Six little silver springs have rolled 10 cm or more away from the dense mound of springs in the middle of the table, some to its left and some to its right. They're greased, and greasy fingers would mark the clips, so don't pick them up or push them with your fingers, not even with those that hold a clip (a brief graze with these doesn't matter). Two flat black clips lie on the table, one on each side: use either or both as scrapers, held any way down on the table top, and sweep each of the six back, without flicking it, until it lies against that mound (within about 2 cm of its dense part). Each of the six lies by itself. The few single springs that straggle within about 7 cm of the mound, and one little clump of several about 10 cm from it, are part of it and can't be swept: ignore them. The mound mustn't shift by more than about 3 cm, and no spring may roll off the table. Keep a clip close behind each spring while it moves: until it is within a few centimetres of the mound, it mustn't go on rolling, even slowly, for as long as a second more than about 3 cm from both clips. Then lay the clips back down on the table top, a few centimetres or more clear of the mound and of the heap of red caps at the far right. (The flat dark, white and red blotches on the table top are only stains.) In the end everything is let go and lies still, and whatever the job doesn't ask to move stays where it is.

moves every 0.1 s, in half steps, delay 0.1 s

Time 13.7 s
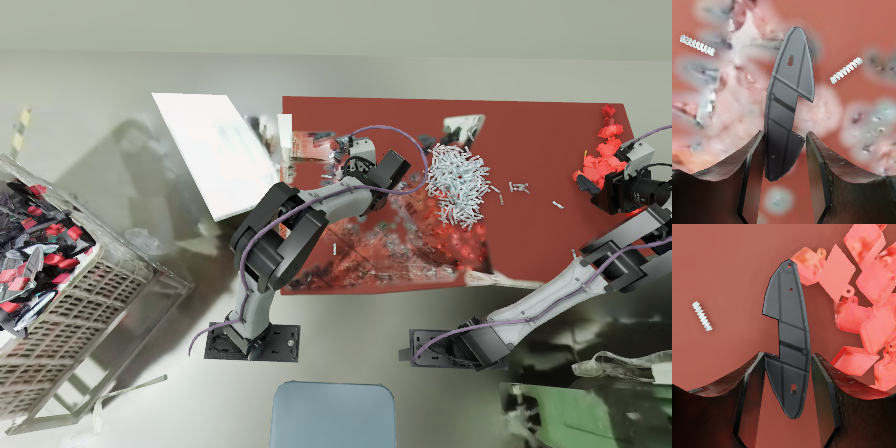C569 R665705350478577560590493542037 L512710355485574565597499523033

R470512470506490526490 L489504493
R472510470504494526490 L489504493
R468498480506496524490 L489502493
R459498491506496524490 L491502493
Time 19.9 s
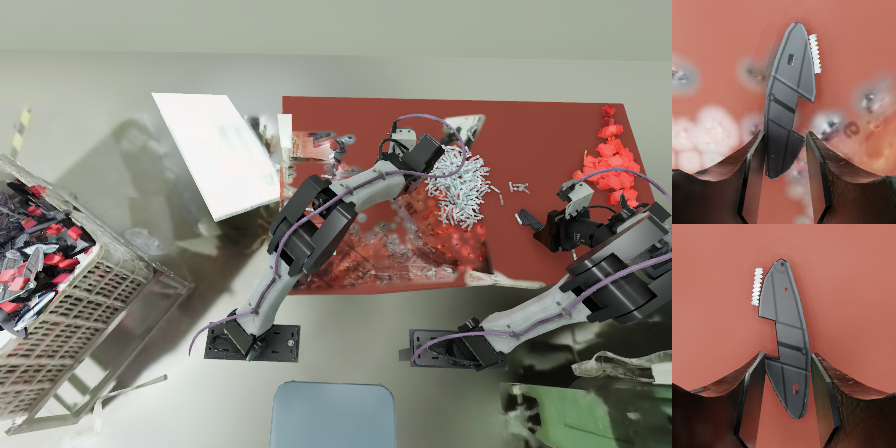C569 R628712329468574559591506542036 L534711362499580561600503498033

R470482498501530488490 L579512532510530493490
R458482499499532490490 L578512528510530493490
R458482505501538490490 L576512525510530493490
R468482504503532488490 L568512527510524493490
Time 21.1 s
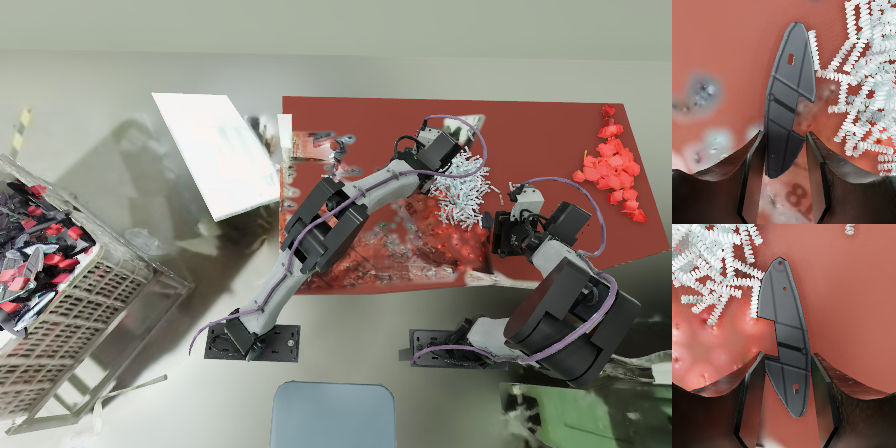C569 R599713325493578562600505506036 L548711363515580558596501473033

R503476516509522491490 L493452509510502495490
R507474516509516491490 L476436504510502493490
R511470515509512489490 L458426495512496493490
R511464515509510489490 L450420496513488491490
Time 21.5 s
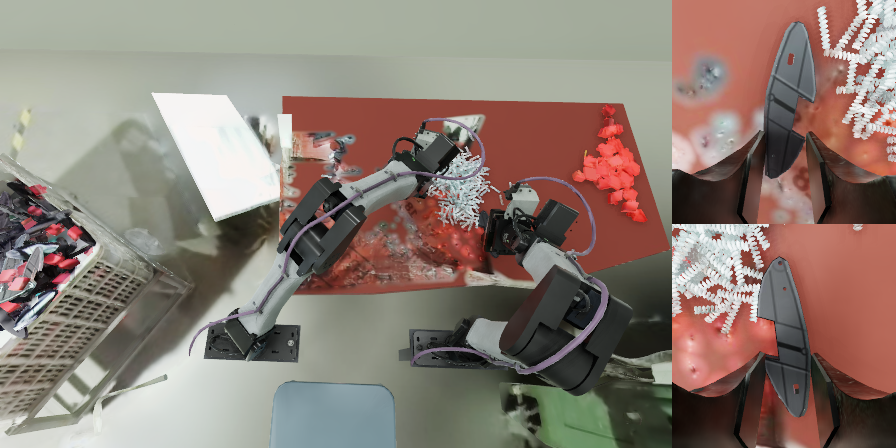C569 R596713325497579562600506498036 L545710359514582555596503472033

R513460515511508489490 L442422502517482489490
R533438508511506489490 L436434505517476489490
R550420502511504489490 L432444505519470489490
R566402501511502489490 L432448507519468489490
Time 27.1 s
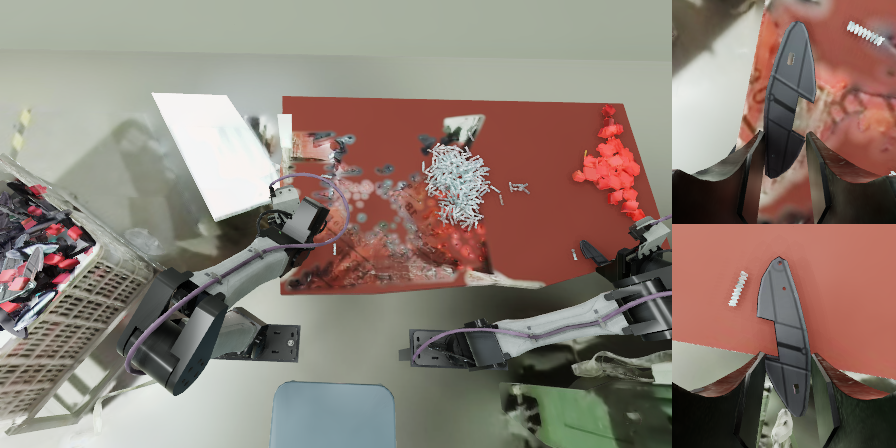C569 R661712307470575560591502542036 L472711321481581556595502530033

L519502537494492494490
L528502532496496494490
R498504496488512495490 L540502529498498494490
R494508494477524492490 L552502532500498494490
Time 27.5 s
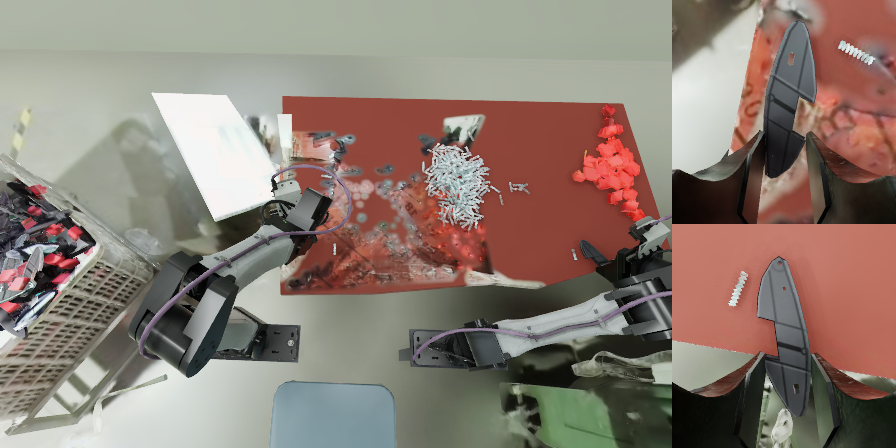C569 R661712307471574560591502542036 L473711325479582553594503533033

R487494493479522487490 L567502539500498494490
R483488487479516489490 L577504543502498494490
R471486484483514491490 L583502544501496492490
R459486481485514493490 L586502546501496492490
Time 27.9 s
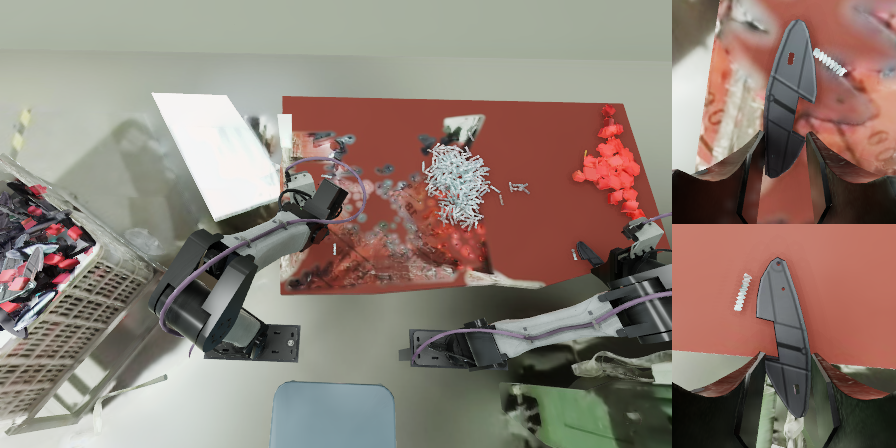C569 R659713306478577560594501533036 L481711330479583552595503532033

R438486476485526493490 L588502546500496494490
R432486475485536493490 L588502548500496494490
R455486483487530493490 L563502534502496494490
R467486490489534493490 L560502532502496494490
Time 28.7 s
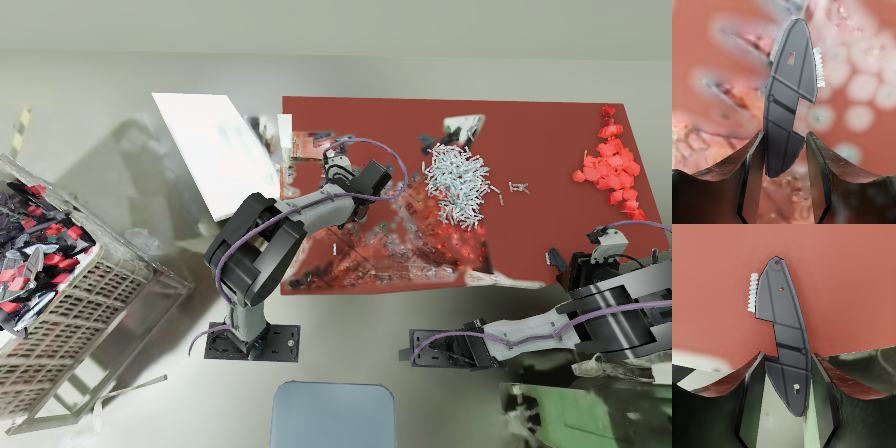C569 R636713301493580560600504507036 L502712341481584551595502532033

R454484503493548490490 L584504546
R456484507495550490490 L581504544
R459484511495550490490 L579504542502500498490
R457486515497552490490 L573504541502512500490
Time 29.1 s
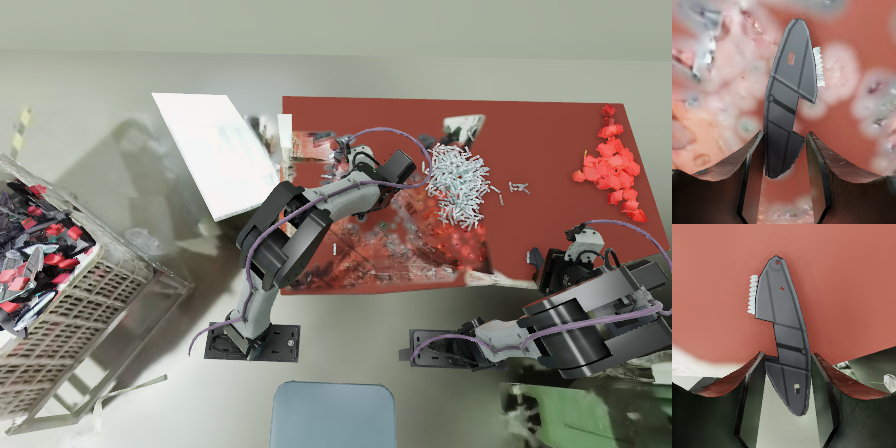C569 R623713301502582558599505489036 L515712348482584551595501532033

R457486517497552490490 L569506539502522500490
R459486521499554490490 L569506539500532500490
R460486523499556492490 L575506539500538500490
R462486527501558492490 L581506536502542500490
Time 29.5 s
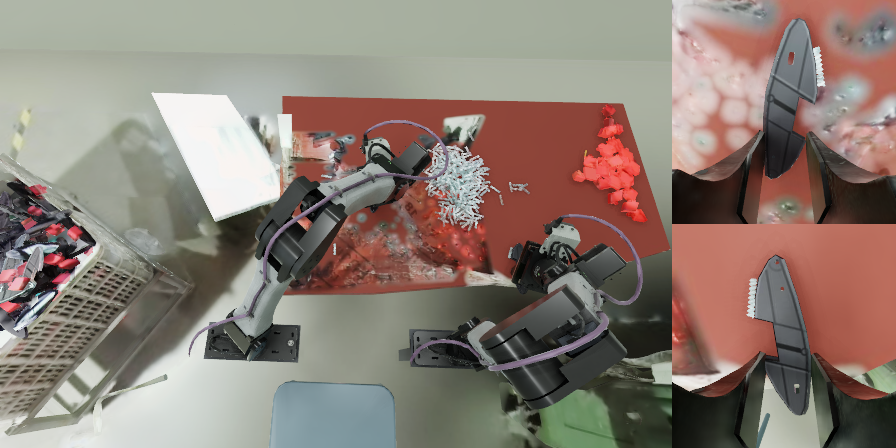C569 R611713303512583555596504472036 L524712353486584552597501524033

R462486529501560492490 L585508532502544500490
R466486533503558492490 L588508528502544498490
R468484534506556494490 L592508527502544496490
R473488536506546494490 L594508523504544496490
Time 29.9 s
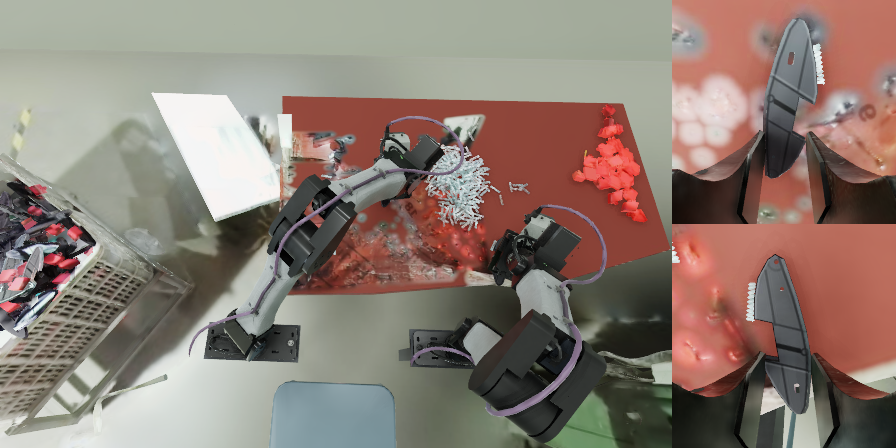C569 R600714308521585549590503457036 L533712357496585553600502505033

R475490536506538494490 L594510521504546496490
R475492538506530494490 L591510515504536498490
R473492540506524494490 L589510512504524496490
R471492540506518498490 L579510506504514498490
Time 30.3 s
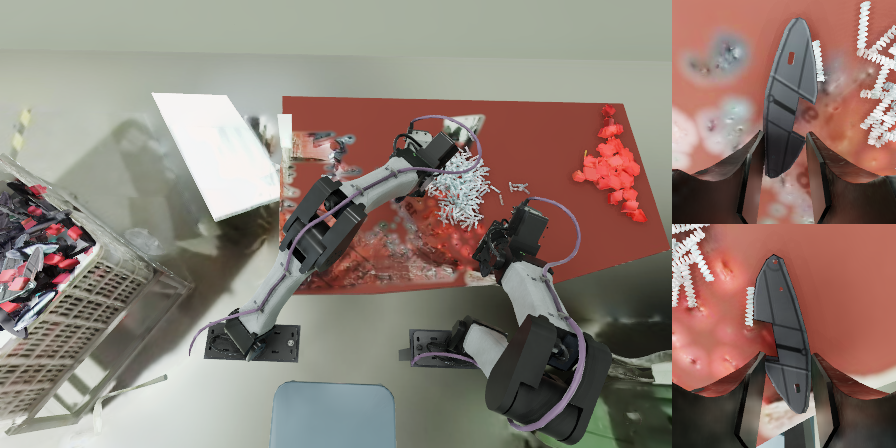C569 R593714313528585545585500447036 L544712359506585552599501487033

R475492536506516498490 L564510501502508498490
R486488527506514498490 L548508503
R490486523506512498490 L536508503
R500500500500500500490 L500500500500500500490
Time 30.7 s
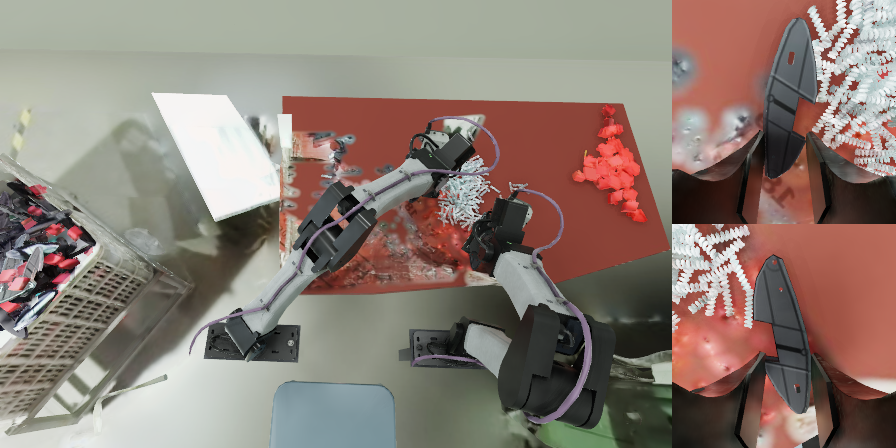C569 R589714317529585545584500445036 L552712359509585552598501482033

R500500500 L500500500
hold
hold
hold
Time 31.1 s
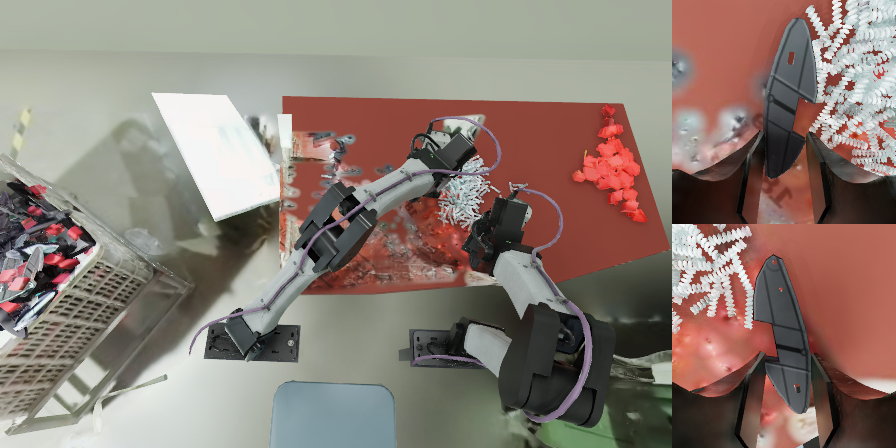C569 R589714317529585544584500445036 L553712359509585552598501482033

hold
L500500500
L500498498
hold
hold
hold
hold
hold
hold
R502498500
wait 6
R497492508504506498490 L510504505
R495484514508512497490 L521508509502502498490
R497478514506512498490 L521500509
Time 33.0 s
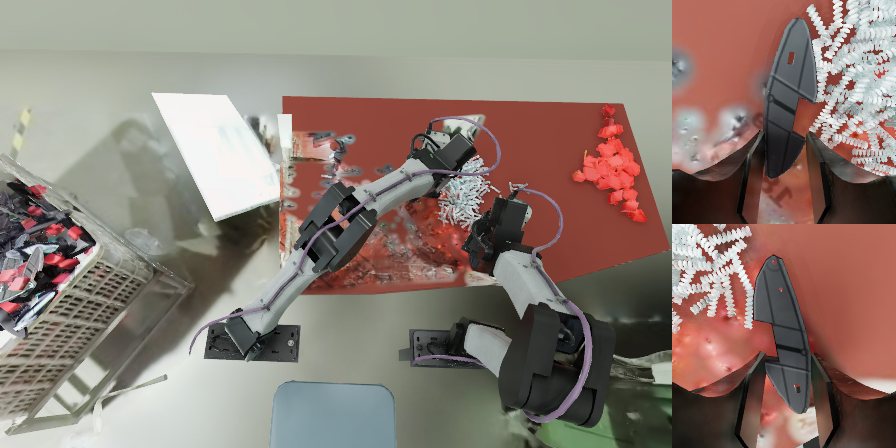C569 R589714317529585544584500445036 L553712359509585552598501482033

R501470514506510496490 L521492511
R480438505506508496490 L489462515
R458406497508506495490 L457430521
R441404494510502493490 L431426521504506496490
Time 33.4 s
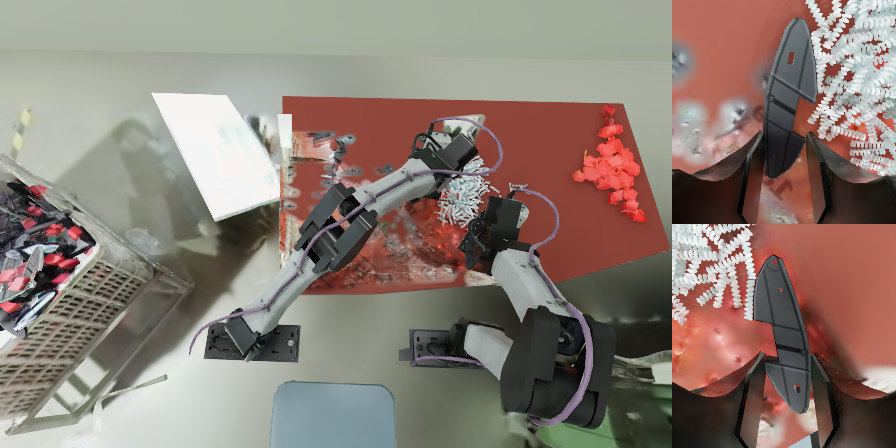C569 R584712316527586542583501444036 L552711357507586551598503481033

R442418496511504491490 L420416530506510494490
R443444488507504489490 L421416542509514489490
R469460490505508490490 L455434543513514487490
R470456500511508489490 L463448539513518485490
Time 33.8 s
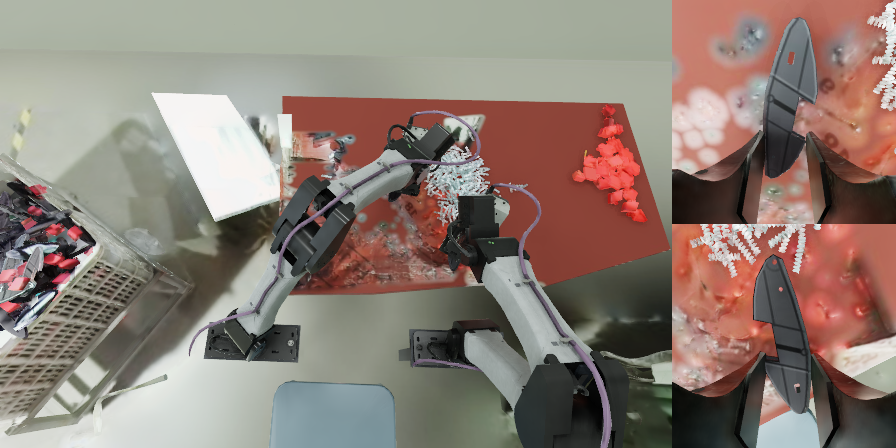C569 R571704313523587544587501451036 L536705356505588547598505479033

R461452511515506491490 L463456537513522485490
R441450514519500491490 L446456536511524485490
R459452517520504493490 L461450545515518485490
R461458517520506493490 L462446551519518483490
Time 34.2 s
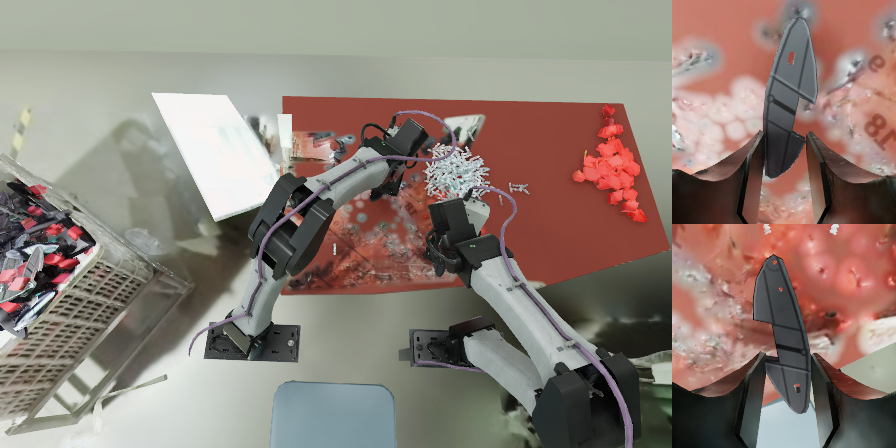C569 R561702310521587544590500457036 L524704356509590544596505472033

R453462515518506493490 L461450547519522485490
R435464515518498493490 L447456542515524485490
R453466519518504495490 L461456547515518487490
R455468519520504497490 L457458549517518487490
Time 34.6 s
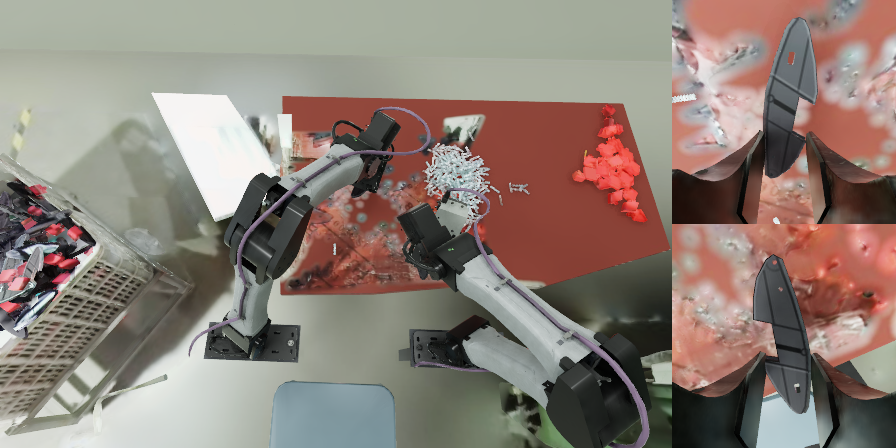C569 R550701308519587546593499462036 L513702357513590543594503466033

R447470520520504497490 L455462543517522487490
R429470517520498497490 L441466538515526487490
R447470522520502497490 L455464543517520487490
R446470524520502499490 L457464547519520487490
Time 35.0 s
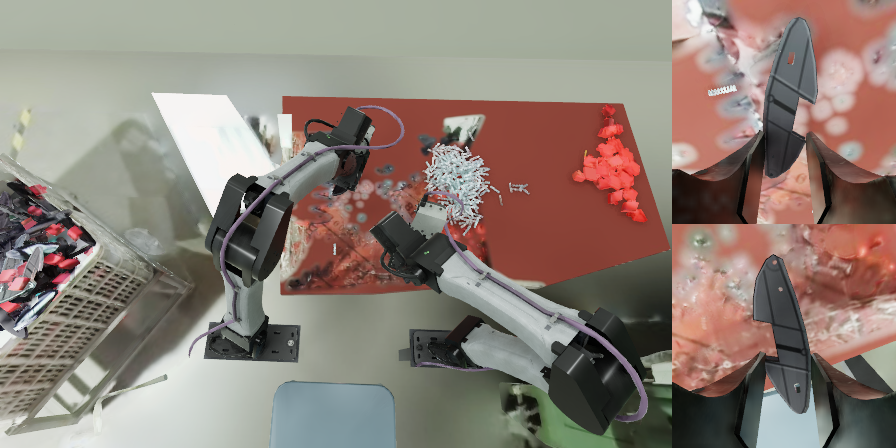C569 R540701306517587547595499467036 L502702358516590540592501460033

R441472522520500499490 L455468545519524487490
R423474518520494497490 L441472542519526487490
R441474520520498499490 L453470545519520489490
R439474522520498499490 L453472545521522488490
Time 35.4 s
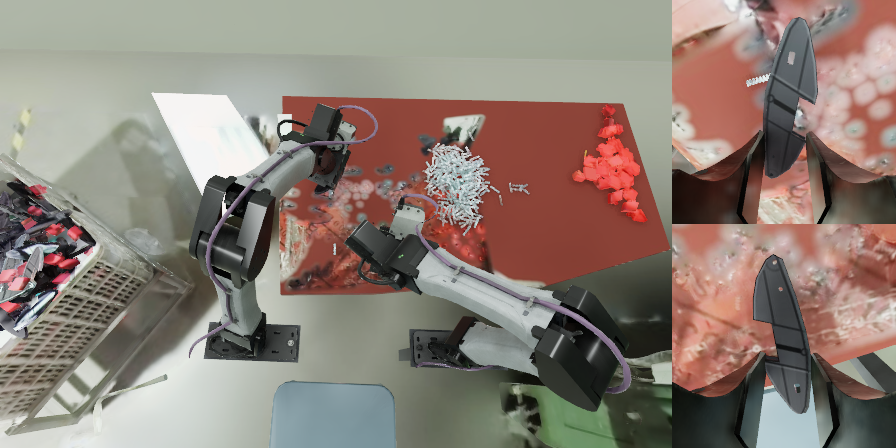C569 R530701304515587548596499473036 L491703359520590538589499454033

R435476523520498501490 L453476545521524488490
R417480520518494501490 L441482542519526489490
R435478521518496501490 L451478546519520491490
R433480521520496503490 L459484545522516492490
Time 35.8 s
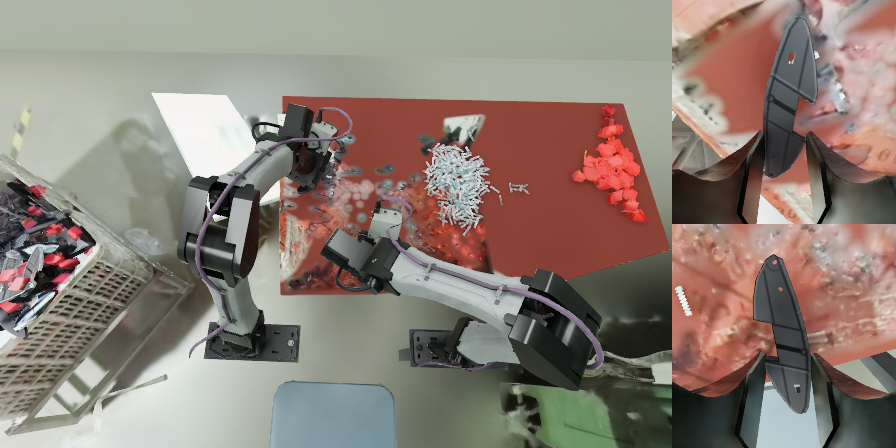C569 R520702303513587548598498478036 L480705360524590536586497448033

R423482522520494503490 L465494543522514492490
R407486519520490503490 L459506539520512493490
R399490519520492505490 L469508542520508493490
R399492521521494507490 L487510545520508493490
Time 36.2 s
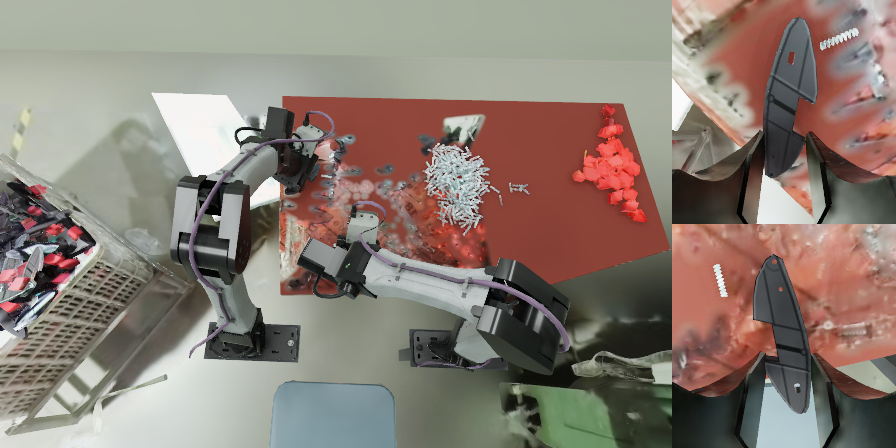C569 R510704301511587549599496485036 L472708360526590536584497446033

R399494523521496507490 L507514542518508493490
R422488526521500509490 L511510541516508493490
R432492527521502509490 L511508537514506493490
R440494528521504509490 L511506535512506493490
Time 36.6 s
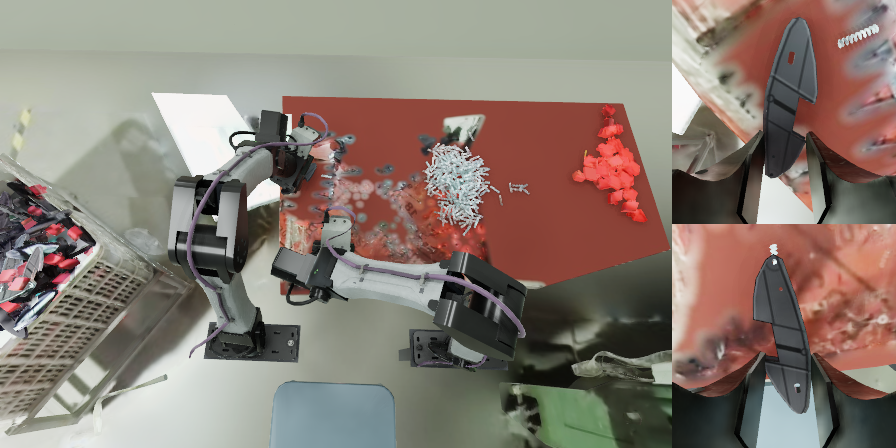C569 R499707300509587549599496489036 L471709361527588538583498445033

R436498529521504509490 L510506533512506493490
R438498527521502509490 L508506531510506493490
R444492528521502509490 L508506529510506495490
R454492529521504511490 L508506529510504495490
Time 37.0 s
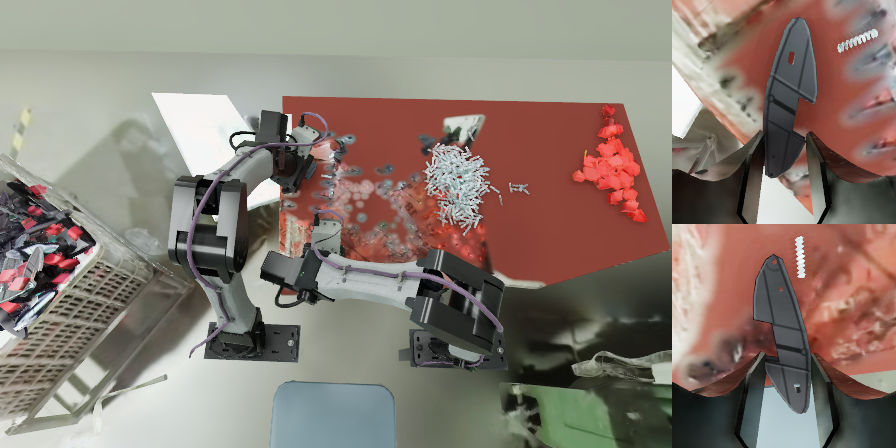C569 R494710299510587549599495489036 L471709362528588539583499444033

R462492533521504511490 L508506529510504495490
R468496532521504509490 L506504530510504495490
R470500532521502509490 L506504532510504495490
R474502532521502507490 L506504532510504495490
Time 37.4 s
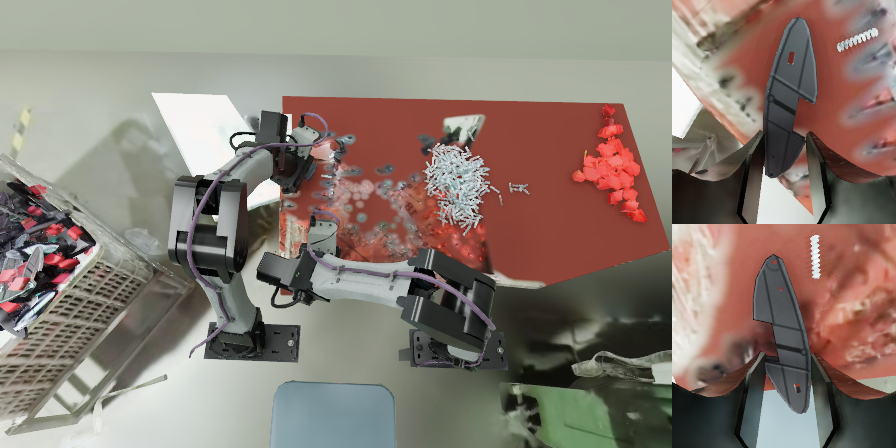C569 R492712300509586549599496489036 L471710362528588539583499444033

R476500530521502507490 L506504532510504495490
R480498530521502507490 L506504532510504495490
R484496527518502505490 L506504532510504495490
R486494525518502503490 L506502528510504495490
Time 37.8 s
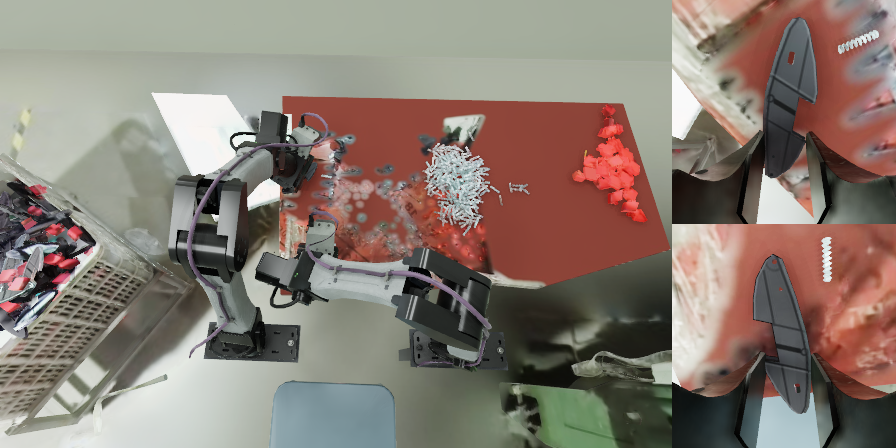C569 R490713301508586550599498488036 L471710362528588539583499444033

R488494525518502503490 L506496524508504495490
R488494525518502503490 L503490520508502497490
R488492525518502503490 L501490516
R488492525518502503490 L499492514
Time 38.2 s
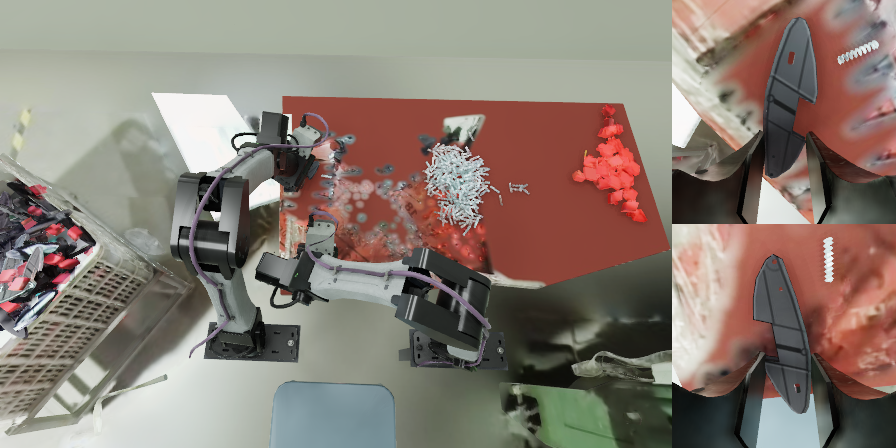C569 R490713301507586550599498488036 L472711364530586541582499443033

R488492525518502503490 L499492512
R490492525518502503490 L499492512
R488492525518502503490 L499492512
R492494523516502501490 L499492510
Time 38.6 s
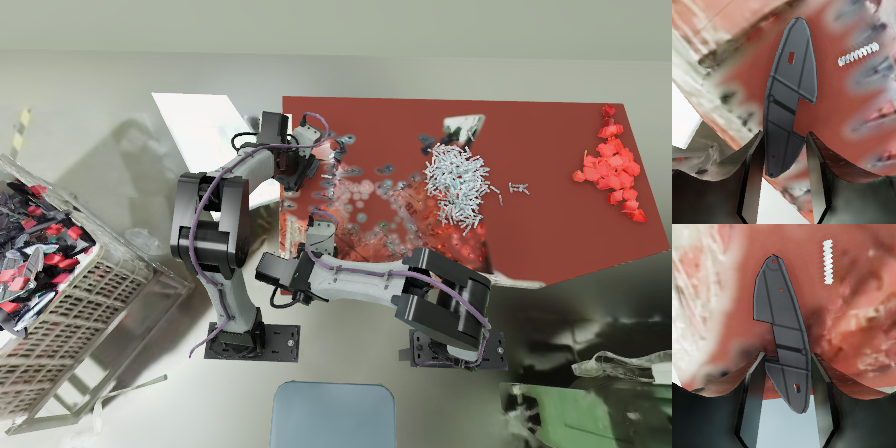C569 R490713301508586551599498488036 L472711364530586541582499443033

R491494519514502501490 L499492510
R493494519514502501490 L499492512
R491494519514502501490 L499492512
R491494519514502501490 L499492512
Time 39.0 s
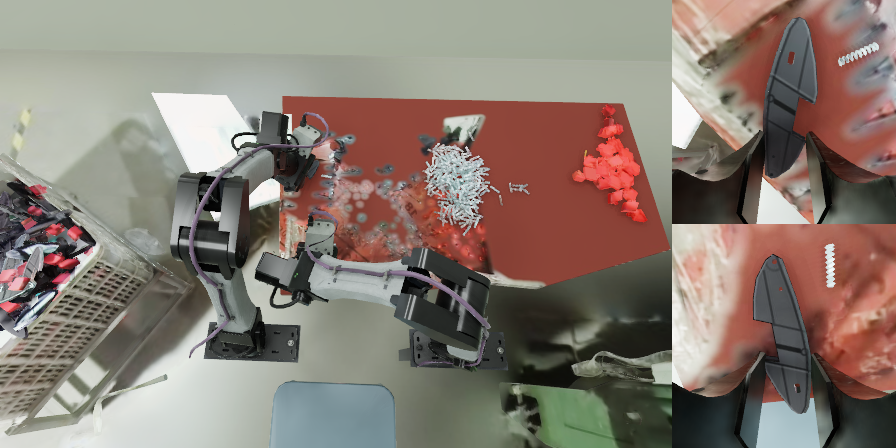C569 R490713302507585552599498488036 L472711364530586541582499442033

R491494517512502501490 L499492512
R491492517512502503490 L499492510
R491492517512502503490 L499492510
R491492517512502503490 L499492510
R491492517512502503490 L499494510
R491492517512502503490 L499494510
R493492515512502501490 L499494510
R495494510508500501490 L499494508
R496496506 L499494508
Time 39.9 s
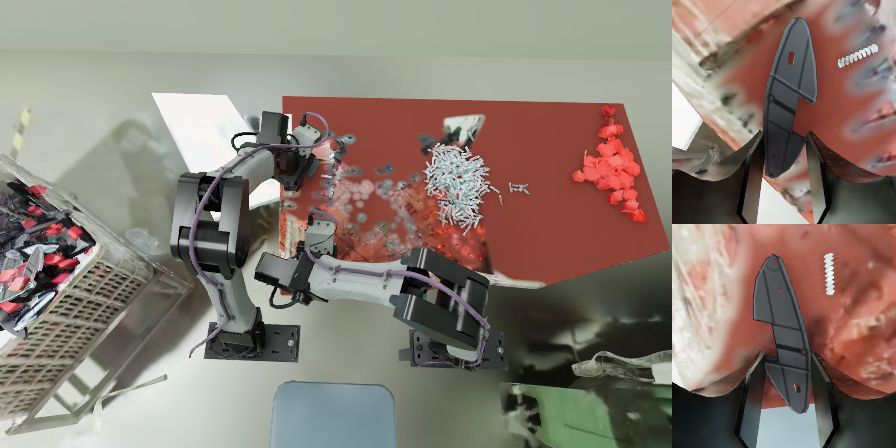C569 R489713303508583555599499487036 L472711364530586541582499442033

R496498504 L499494508
L499494508
L499494508
L499494508
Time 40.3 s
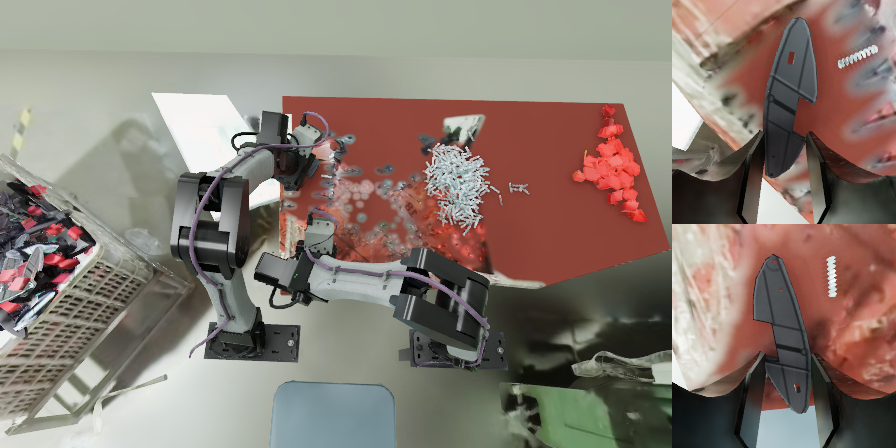C569 R489713303507583556599500487036 L472711365530586542582499442033

L498496504
hold
hold
hold
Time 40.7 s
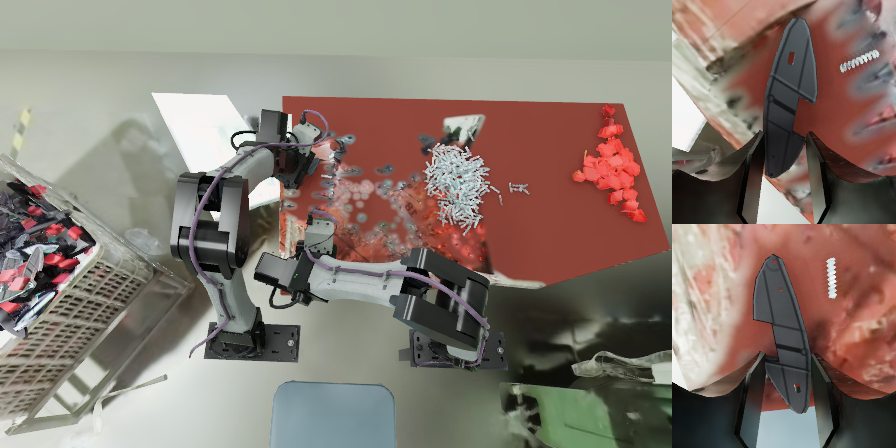C569 R489713304507582556599500487036 L472710365530585542582499442033

R502502498494490498490
R504506498488482499490
R506508496482472499490
R504506494476468502490
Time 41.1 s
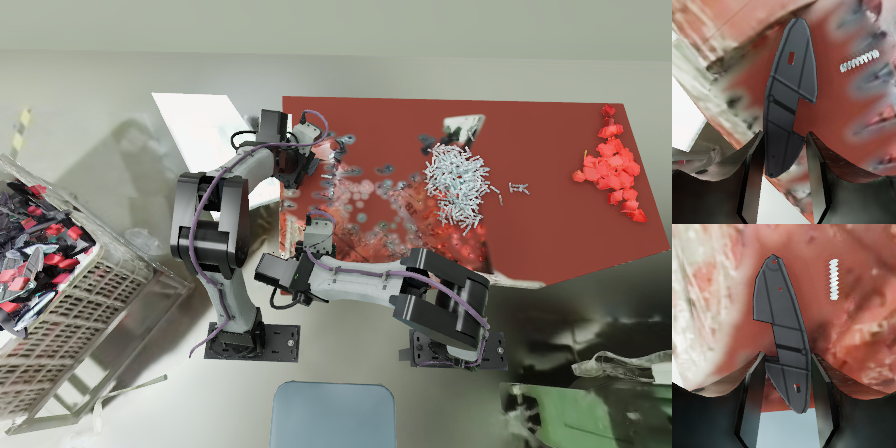C569 R489713304506583556600499492036 L472710365530585542582499442033

R514498499478474504490
R522490502482482505490
R537488507486490505490
R547488511488492505490
